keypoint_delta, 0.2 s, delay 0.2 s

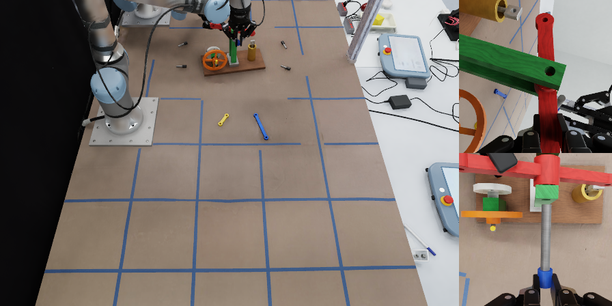R 34 802 992, -1 100 4, 98 0 18, 16. L -35 812 1110, 66 20 -72, 34 -94 5, 20. Camera 1018, 0 86 51, 100 0 0

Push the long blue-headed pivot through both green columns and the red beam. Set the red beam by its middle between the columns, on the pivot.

R503535482508495546478495540 L500500500494519499507481501
